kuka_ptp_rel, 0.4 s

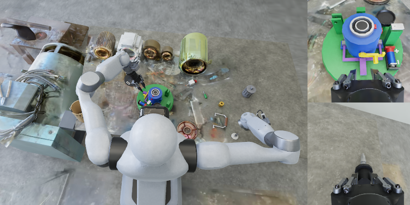R joints 42 6 -121 85 147 21 61, 213 -782 44, -21 -70 -68, -96 3 27, 30. L joints -28 -67 87 -49 -44 -16 71, 561 82 100, -24 -44 -87, -88 48 0, 35. Camera -170 2 1291, 46 0 -89, 2 -100 1

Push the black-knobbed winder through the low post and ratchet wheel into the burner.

R: PTP_REL {A1 4.62, A2 -3.90, A3 0.93, A4 2.10, A5 -4.96, A6 -3.02, A7 4.42}
R: GRIP(0.0)
L: GRIP(35.6)
